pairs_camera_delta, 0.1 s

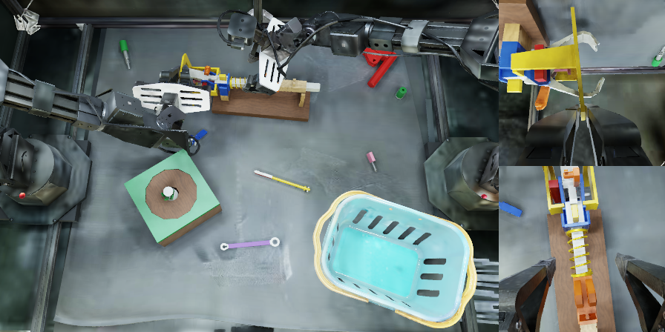R -2 -200 864, -54 16 82, 18 -94 30, 61. L -143 -205 852, 7 -65 75, -100 -6 4, 4. Camera 862, -2 -32 -95

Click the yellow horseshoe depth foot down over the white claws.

R: position x=+0 y=+0 z=+0 grip=+1 | L: position x=-1 y=+1 z=+2 rotation rx=-0.4 ry=-0.5 rz=+0.2 grip=-4
